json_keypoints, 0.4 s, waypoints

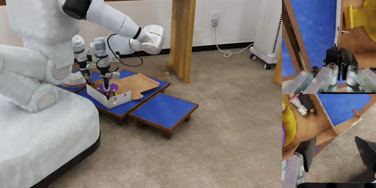R 264 -98 190, 5 -5 -100, -71 -70 0, 60. L 352 135 155, 20 -6 -98, -25 -97 1, 5. Camera -823 -1100 959, 73 51 -46, 58 -82 0
{"right": {"points": [258.1, -92.6, 309.6, 292.1, -70.1, 189.8, 235.1, -126.6, 189.9]}, "left": {"points": [327.8, 142.3, 272.6, 349.2, 123.0, 155.5, 355.4, 147.5, 155.3]}}

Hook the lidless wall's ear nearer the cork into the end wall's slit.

{"right": {"points": [263.6, -95.0, 272.8, 297.8, -73.2, 152.9, 239.8, -128.7, 153.2]}, "left": {"points": [326.4, 144.4, 269.8, 347.8, 128.3, 152.4, 352.7, 147.7, 152.4]}}
